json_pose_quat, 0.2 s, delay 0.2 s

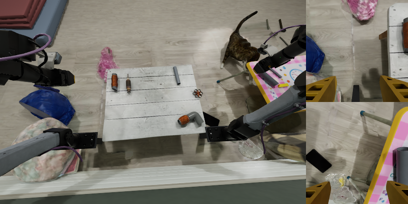R 336 -630 116, 12 -7 -99, 35 -93 11, 65. L 255 385 182, 40 1 -92, 1 -100 -1, 50. Camera -24 14 615, 34 -4 -94, -5 -100 2
{"right": {"position": [0.336, -0.630, 0.116], "rotation": [0.045, 0.981, 0.181, 0.054], "gripper": 0.065}, "left": {"position": [0.255, 0.385, 0.182], "rotation": [0.004, -0.979, -0.003, -0.205], "gripper": 0.050}}

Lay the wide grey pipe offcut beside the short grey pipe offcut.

{"right": {"position": [0.329, -0.733, 0.116], "rotation": [0.033, 0.961, 0.263, 0.079], "gripper": 0.066}, "left": {"gripper": 0.051}}
